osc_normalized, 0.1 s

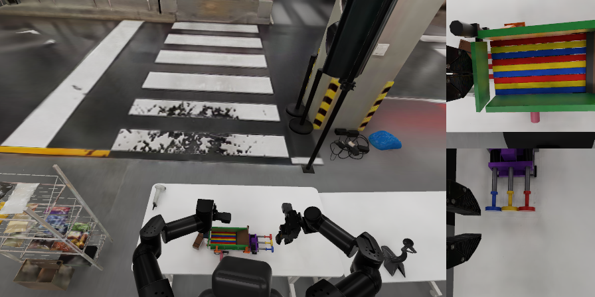R 387 -298 160, 0 0 -100, -3 -100 0, 25. L 436 120 119, -17 2 -98, -98 8 17, 0. Camera -95 78 1398, 69 -4 -72, -2 -100 3

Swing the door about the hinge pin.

[0.000, 0.000, 0.000, 0.000, 0.000, 0.000, 0.53, -0.001, -0.009, 0.001, -0.001, 0.000, 0.034, 1.00]
